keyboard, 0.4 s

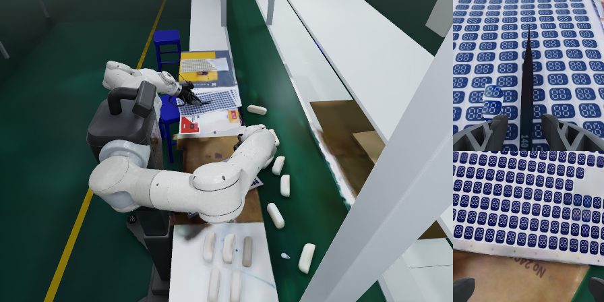R 62 854 701, -18 95 25, 81 0 59, 82. L -158 980 1370, 72 67 20, 27 0 -96, 25. Camera 995, 0 71 71, 100 0 0

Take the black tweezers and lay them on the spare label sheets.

R> x1 L> a3 r12 s1
